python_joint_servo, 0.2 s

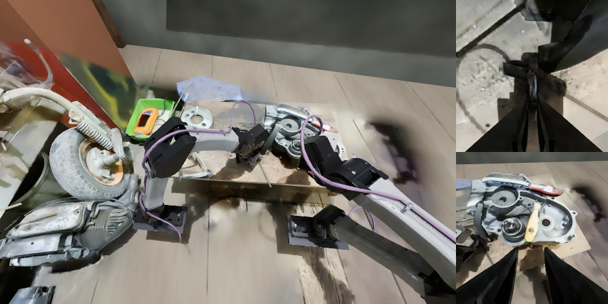R joints 37 47 40 -51 35 42, 220 -263 178, 69 -19 -70, -26 -97 1, 38. L joints -53 122 80 -30 -6 -18, 289 -47 15, 28 -19 -94, -57 -82 0, 11. Camera -81 -17 720, 48 9 -87, 9 -99 -5
right.servo_j([0.651, 0.826, 0.700, -0.891, 0.607, 0.732])
right.gripper.move(0.038)
left.servo_j([-0.930, 2.126, 1.402, -0.525, -0.111, -0.312])
left.gripper.move(0.011)

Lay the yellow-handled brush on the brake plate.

left.servo_j([-0.914, 2.028, 1.409, -0.636, -0.102, -0.297])
left.gripper.move(0.000)
